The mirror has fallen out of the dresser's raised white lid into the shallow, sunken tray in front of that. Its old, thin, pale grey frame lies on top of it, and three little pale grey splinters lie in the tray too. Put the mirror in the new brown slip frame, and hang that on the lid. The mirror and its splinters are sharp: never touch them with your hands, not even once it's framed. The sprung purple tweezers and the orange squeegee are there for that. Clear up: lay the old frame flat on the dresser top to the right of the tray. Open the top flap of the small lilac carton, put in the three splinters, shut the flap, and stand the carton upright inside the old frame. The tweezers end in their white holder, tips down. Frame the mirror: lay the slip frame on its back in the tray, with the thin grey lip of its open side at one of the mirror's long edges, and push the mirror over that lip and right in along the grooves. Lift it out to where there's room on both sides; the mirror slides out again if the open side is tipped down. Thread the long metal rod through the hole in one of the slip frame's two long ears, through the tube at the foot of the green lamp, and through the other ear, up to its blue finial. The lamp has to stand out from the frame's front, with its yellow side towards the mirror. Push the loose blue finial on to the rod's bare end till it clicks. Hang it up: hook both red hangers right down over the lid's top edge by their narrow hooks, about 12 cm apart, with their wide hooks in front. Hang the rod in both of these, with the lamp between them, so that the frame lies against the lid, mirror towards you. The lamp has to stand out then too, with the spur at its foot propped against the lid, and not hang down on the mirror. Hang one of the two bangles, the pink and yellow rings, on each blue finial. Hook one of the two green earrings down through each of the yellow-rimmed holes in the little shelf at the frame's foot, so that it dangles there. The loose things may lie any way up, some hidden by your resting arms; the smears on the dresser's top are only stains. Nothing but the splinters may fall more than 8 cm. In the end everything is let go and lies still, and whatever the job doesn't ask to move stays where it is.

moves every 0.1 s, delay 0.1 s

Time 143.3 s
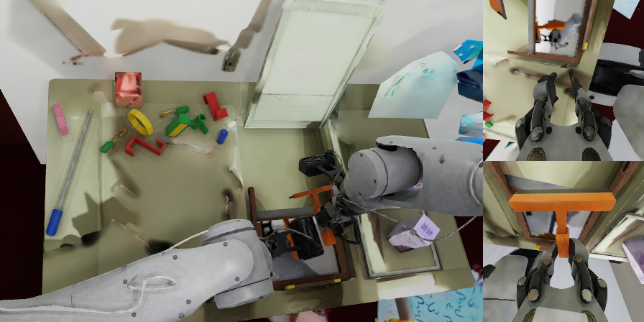C564 R596700302498599486594507534020e651587284 L560691281540591513530501405026e462643244

R515489513505489502490 L536511491499506502500e531501522
R510493509503494501490 L521507495500504502500e516495519
R510493509504493501490 L520507497500504502500
R512491510505489502490 L528510495500504503500
R516489512505489502490 L536511491500505503500
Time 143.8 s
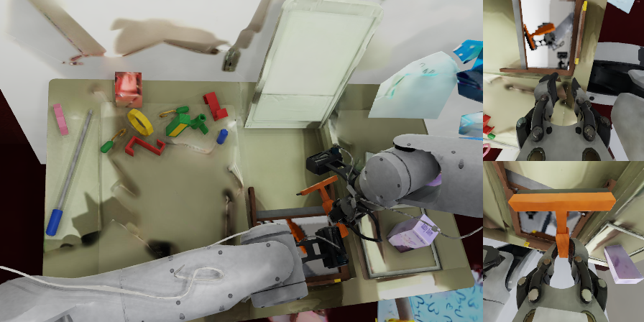C564 R601696306496600492586507551020e655583280 L574696277538592509522500402023e474643251

R510492508503494501490 L522507495500503502500e521496513
R510492508503494502490 L521507496500504502500e520493514
R512491510505490502490 L527510497500505503500
R515490512506490502490 L533510492499505502500
R509492508503493501490 L521507495500503502500
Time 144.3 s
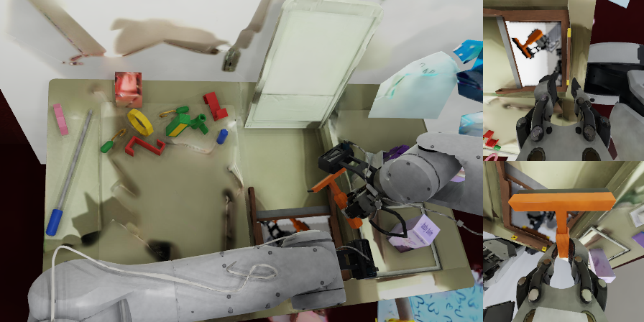C564 R607693310493600498576506564020e660579276 L588700274535594505515500401023e486642256

R512491510504492502490 L508503498
R514490512505489502490 Le501492509
R515490512505490502490 Le499491511
R508493508504494501490e510501489 L499500503
R507494507503496501490e509503490 L499501502
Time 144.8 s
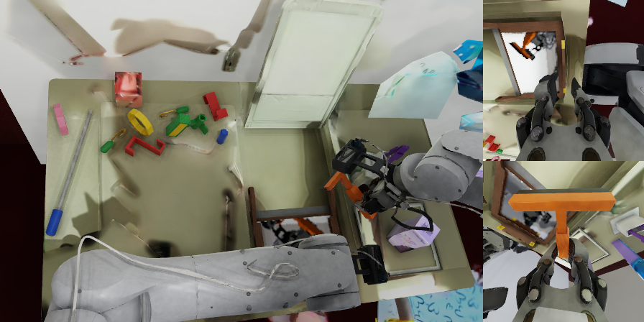C564 R612689313491600503565504576020e665577271 L591701274534594505513500401023e491640258

R506494506503495502490
R508494507503495501490
R507494507502496501490 Le499492509
R506495506502496501490 Le499491510
R507495507503496500490 L499500502
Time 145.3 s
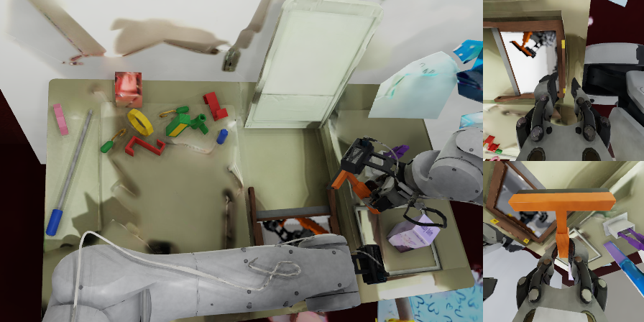C564 R615687315488599504558504581020e668578267 L590701274534594505513501401023e491639260

R506495507503496501490
R504496505502497501490
R503498504
R502498504 Le499495506
R501498503 Le499495505
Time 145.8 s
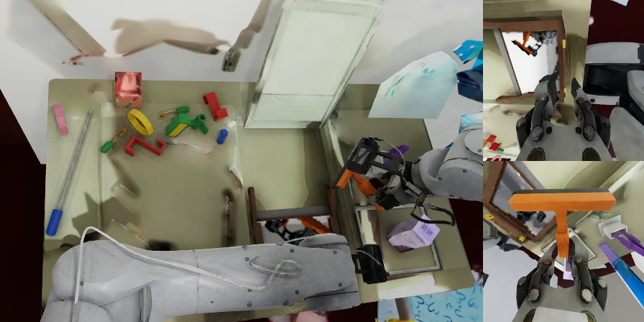C564 R616686316487599506555503583020e670578265 L591701274534594505514500401023e491638261

R501499503
R501499503
R501499502
hold
hold
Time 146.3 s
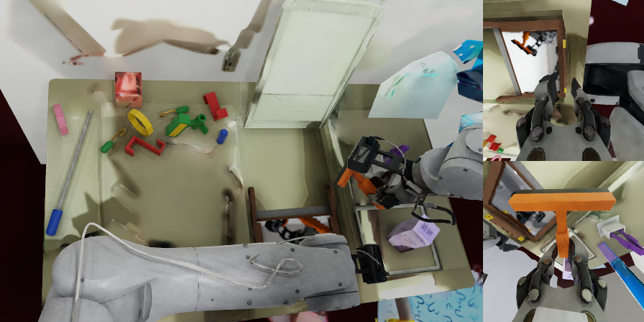C564 R617686317487599506555502583020e670578265 L590701274534594505513501401023e491638261

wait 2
L505510500
L509518501
L508516499
L506513499
L506513499
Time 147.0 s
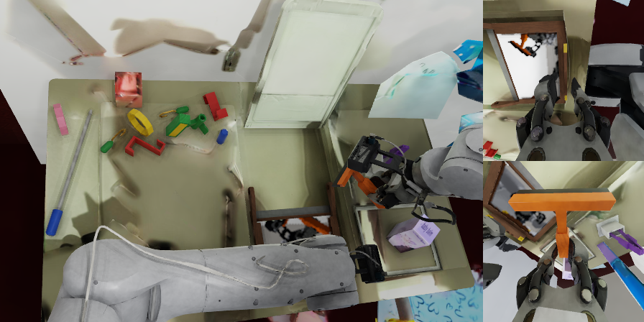C564 R617686317487599506555502583020e670578265 L593707275534594506514501401023e494638261

L505512499
L504508498
L504506499
L504506499
L504507499
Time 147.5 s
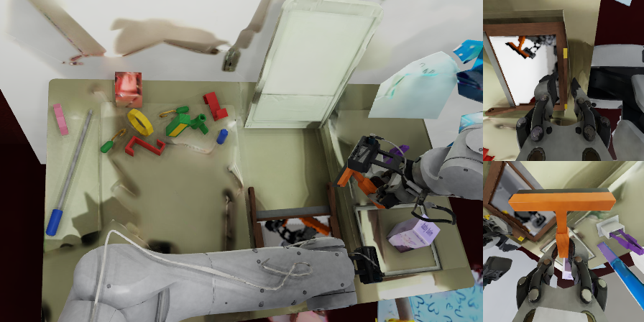C564 R617686317487599506555502583020e670578265 L595711275534594505514501401023e496639260

L503507499
L503507499
L503505499
L502502498501500500477
L501500498501500499477
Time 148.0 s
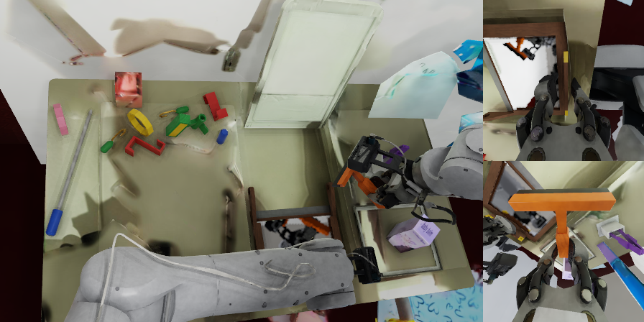C564 R617686317487599506555502583020e670578265 L596714275534594506514501401013e498640259

L501499498500500499488
L501500499500500500494
L501500499500500500494
L501500499500500500494
hold
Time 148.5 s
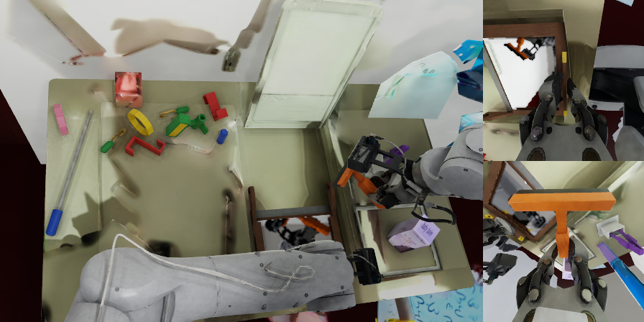C564 R617686317487599506555502583020e670578265 L596714275534594506514502401007e497639259

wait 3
L500489501504500500494
L500479502508500501494
L498471502509501501494
L495470501507501501494
L481480502504501500494
L469489502
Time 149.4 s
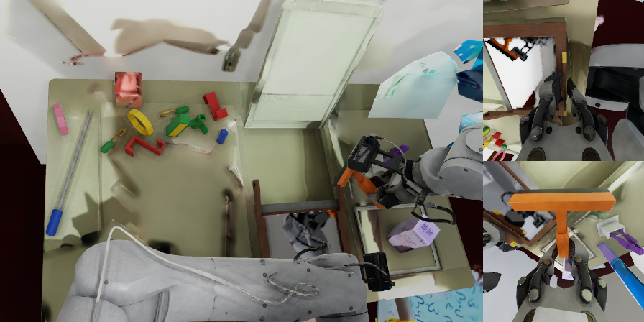C564 R617686317487599506555502583020e670578265 L593703274533593516513512402007e493638261

L469496503
L470497502
L467497501
L469499503
L470498502
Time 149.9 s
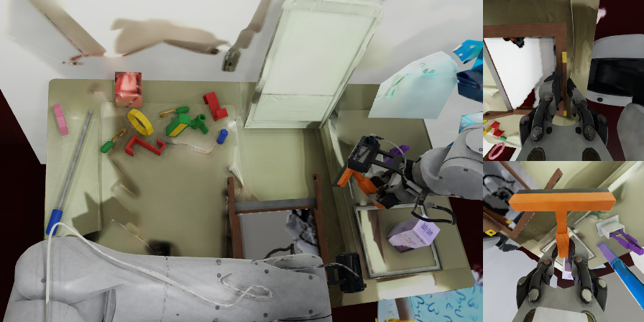C564 R617686317487599506555502583020e670578265 L576703273532593516514512402007e477636260

L467497501500501499494
L470499501
L470499501
L467498501499500500494
L469498502
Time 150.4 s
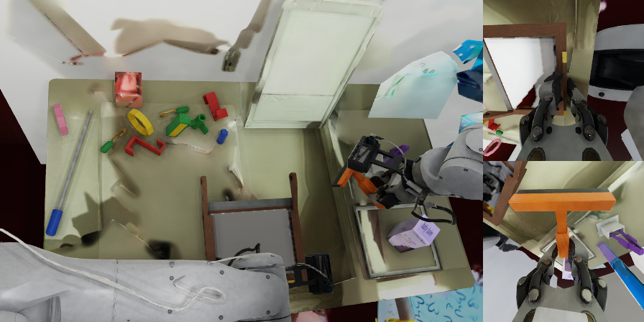C564 R617686317487599506555502583020e670578265 L561702272533593514513510401007e463633257

L470497502
L468497501
L469499502
L470499502500500500494
L471498501
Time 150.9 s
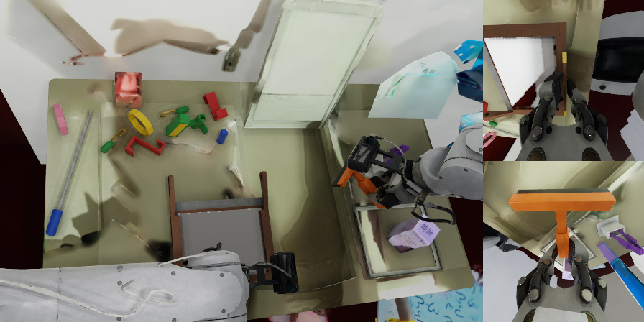C564 R617686317487599506555502583020e670578265 L546702272533593513513509401007e450628251

L471498502
L482498502e486495487
L487501502499501500494e490498489
L488504501
L487505503498499500494
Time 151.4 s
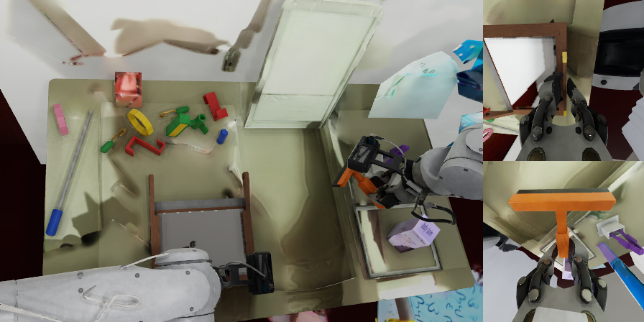C564 R617686317487599506555502583020e670578265 L537703271533594511512508401007e442624246

L489504503
L492502503
L496503503498500499494
L498505503497500499494
L498506504497500500494
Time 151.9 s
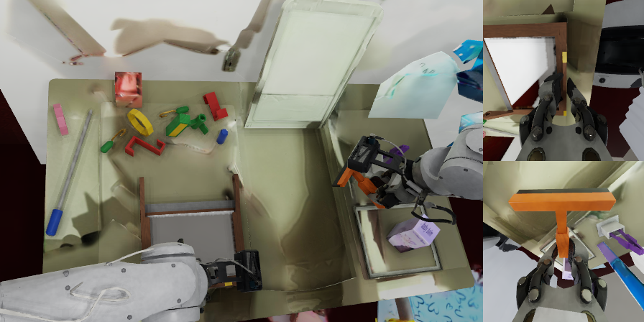C564 R617686317487599506555502583020e670578265 L533706271533594508513503401007e440623244

L500506504497500499494
L501503504
L500501504
L500499502
hold
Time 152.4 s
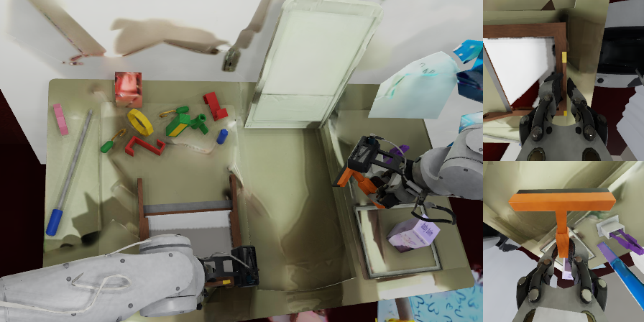C564 R617686317487599506555502583020e669578266 L533707272534594505513501401007e441624245

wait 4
R496510490499497498490 L500500501500500500522
R493521479498494496490 L500500501500500500522
R489527470496492495490 L500500500500500500518
R493518480497494496490
R493518481497494496490 L495488499
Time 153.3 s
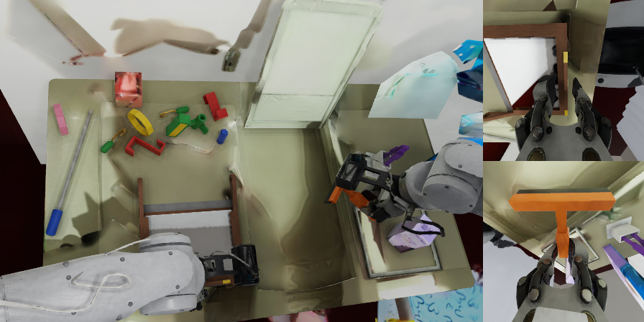C564 R614693309492600503549501587020e666579269 L533707273534594505513501401027e440623244

R492522478497493495490 L491476498
R489527470496492495490 L489470500
R492518479497494497490e493511510 L493481500
R492518479497494497490e492513510 L489487503501505501500
R491522477497494496490 L483488504501509502500
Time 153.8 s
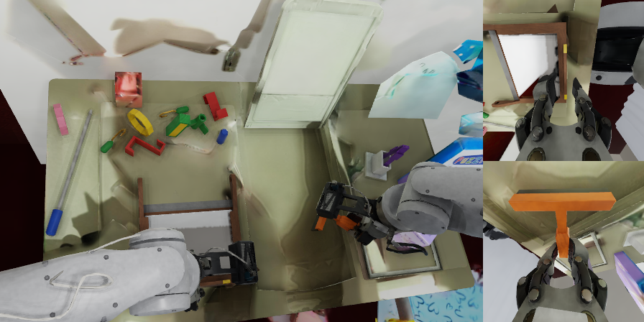C564 R612703301499600500540500592020e661583276 L529697272534594504510500400027e436618243

R489527470496492495490 L479486508502510503500
R492517480497494497490 L487491505502506502500
R492519481497494497490 L486497506502508502500
R492525481498494496490 L481501507502514502500
R493524480497494497490 L481502509503511502500
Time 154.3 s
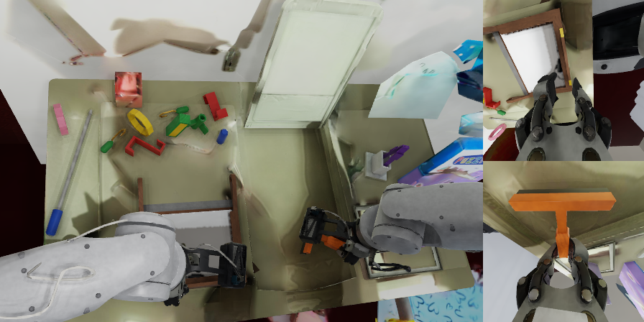C564 R608714290507600496531502595020e655589281 L521694274532595500490503401027e432612242

R495520489498497499490e492518506 L480503510503512503500e496497494
R498520497e495518503 L476504509503517504500e496496495
R499514497500500500518 L473504512504517504500
R499506498500499500518 L473503512504517503500
R497486500500499500516 L472504512503518503500
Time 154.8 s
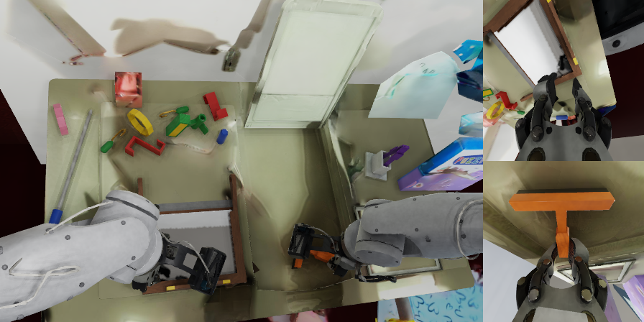C564 R608721287508600495528503596034e651594284 L510695278527596497462508408027e430609240

R496471500 L471504512503518504500
R496477502 L483502509503510503500e498486506
R496476502 L483502508503510503500e499480509
R497469500 L477503508503517503505
R497477502e511491492 L481502507502511503500
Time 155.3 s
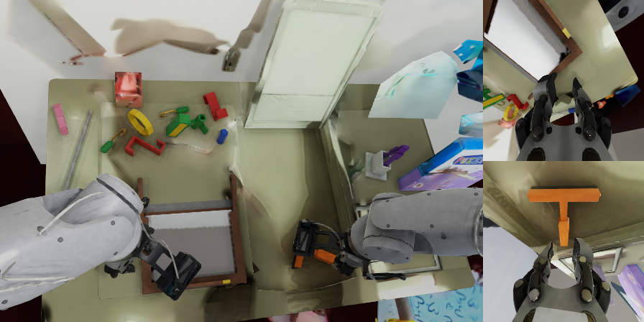C564 R607708287509599494528503596037e654589282 L500696282522598495437510423029e429602242

R498491502e507499495 L481502507502510503500
L478503509503516503500e501480509
R499500498 L471503512504519505500
L471503512504519505500
L473503512503519504500
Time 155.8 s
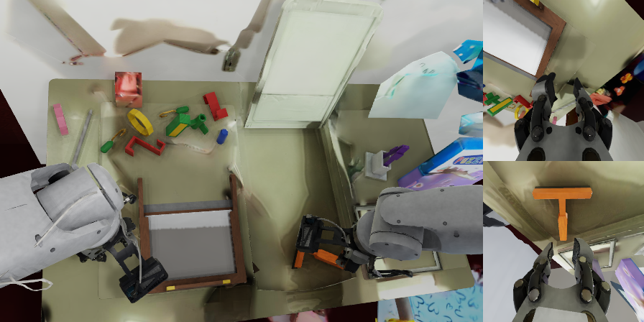C564 R606706288508600495528503596037e656587280 L489698286515599496418510443032e429593245

L472503511503519504500e504478510
L472503512504519504500e504479509
L470503511504519505500
L471503511503519504500
L472503511503518504500
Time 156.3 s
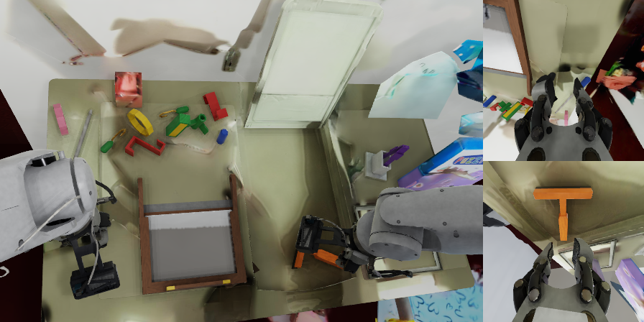C564 R606706288508600495528503596037e656587280 L476699291508600497403507476032e430586248

L482502507502510503500
L485502505502509503500
L484502506502512502500
L482502506502512502500
L489502504501507502500
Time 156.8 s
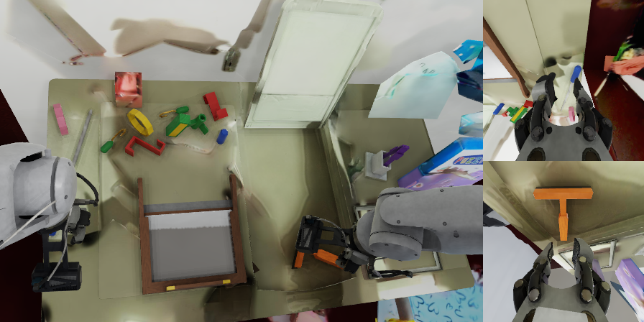C564 R606706288508600495528503596037e656587280 L467700294504600500400504497032e431583248

L492502503501505502500
L492501503501506501500
L491501502501506501500
L491501503501505501500
L492501502501505501500
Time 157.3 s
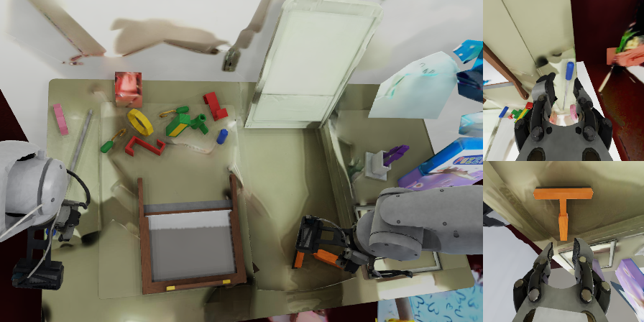C564 R606706288508600495528503596037e656587280 L464701296502600502400502507032e431581249

L492501502501505501500
L492501502500505501500e504493505
L494501502e505492507
L497500502
hold
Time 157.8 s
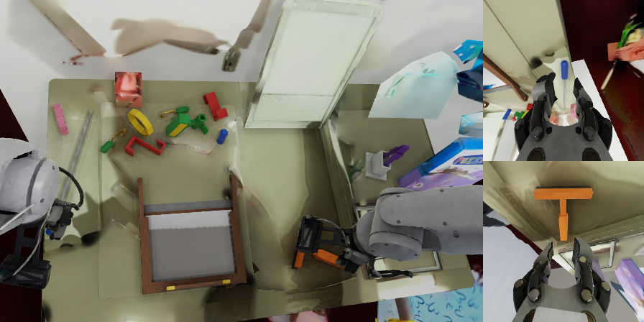C564 R606706288508600495528503596037e656587280 L461701296501600502401500513032e432580250

hold
hold
L501512500
L501520500501501500500
L501518497
L500515498
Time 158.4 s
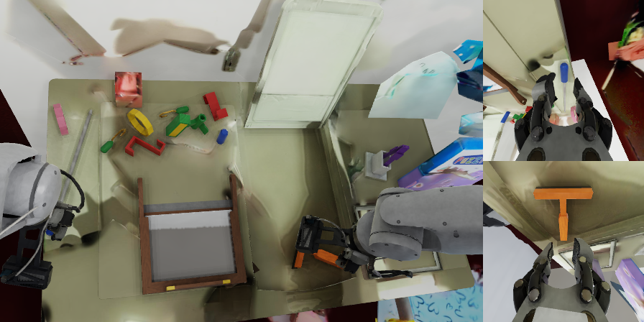C564 R606706288508600495528503596037e656587280 L461706296501600503401500513032e434582252

L500514501e508505511
L500514499e508504511
L499509499499501501500
L499508498
L500508499
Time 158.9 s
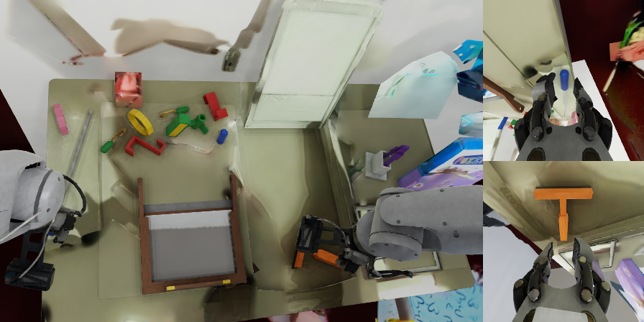C564 R606706288508600495528503596037e656587280 L461711297500600503401500514032e436584256

L501508499
L501507500
L501508500
L500506500
L501503500500500500468
